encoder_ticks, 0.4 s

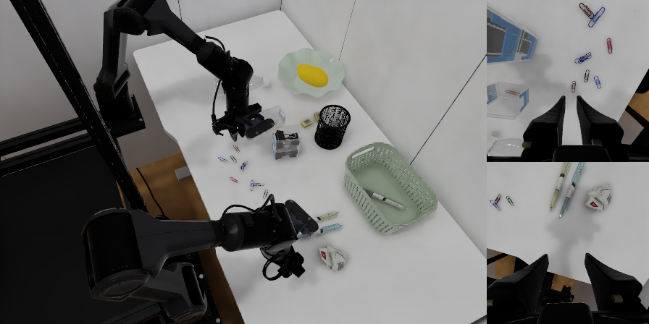R joints -4 72 -36 7 51 -25, 206 -296 108, 14 10 -99, 31 -95 -5, 63. L joints -42 111 -73 2 56 36, 270 68 56, -2 1 -100, -98 -19 2, 19. Camera 38 -514 883, 21 50 -84, 92 -40 -1
2007,2865,1638,2126,2623,1763,63,1573,3306,1218,2074,2690,2454,19

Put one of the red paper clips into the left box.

2007,2865,1638,2126,2623,1763,64,1558,3293,1230,2085,2683,2483,19
